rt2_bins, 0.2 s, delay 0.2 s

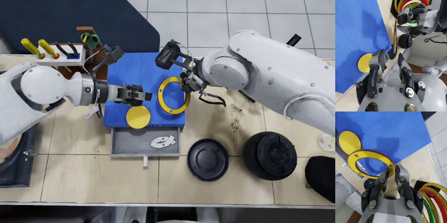R 496 -11 181, 20 37 -91, 85 -52 -3, 16. L 437 105 219, 13 -81 -57, -26 -58 77, 30. Camera 240 37 753, 28 0 -96, 1 -100 0

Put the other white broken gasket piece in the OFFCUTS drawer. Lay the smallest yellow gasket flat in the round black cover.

0 103 111 116 111 129 166 255 121 134 113 164 129 139 43
